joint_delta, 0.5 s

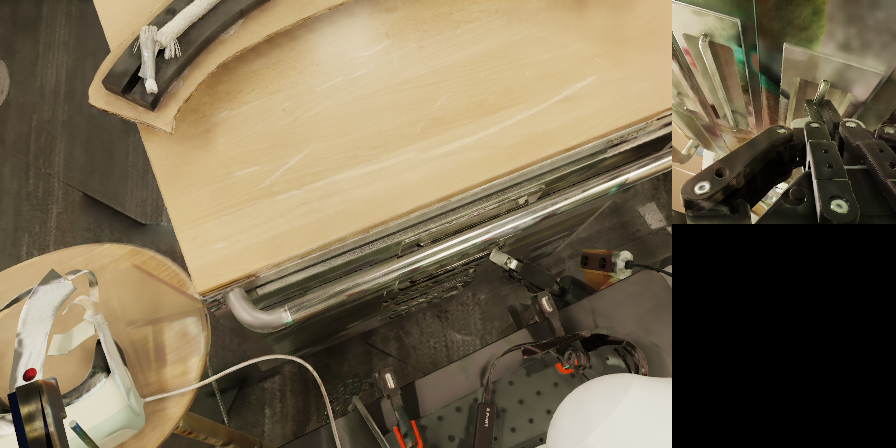R joints -69 93 0 -96 70 78 67, 322 -115 -271, 75 60 28, 35 0 -94, 6. Camera 149 226 798, 28 -12 -95, -39 -92 0

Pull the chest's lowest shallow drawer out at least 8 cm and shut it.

R512485508486521521523494
